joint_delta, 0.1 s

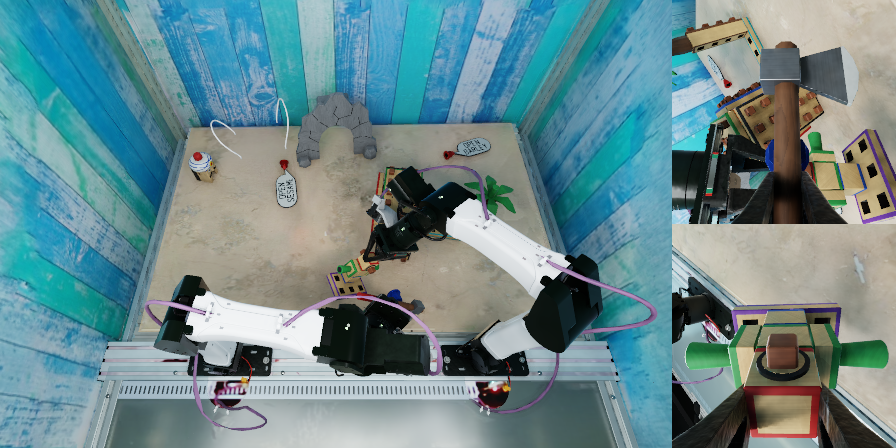R joints 37 85 73 -60 -35 21, 193 -37 182, -16 61 -78, 31 -71 -63, 31. L joints -98 93 86 -60 -44 46, 69 -66 229, 65 -37 -66, -43 54 -73, 14. Camera -152 25 943, 49 2 -87, 0 -100 -2

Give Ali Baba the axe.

R500500500500500500469 L483528423533369509486
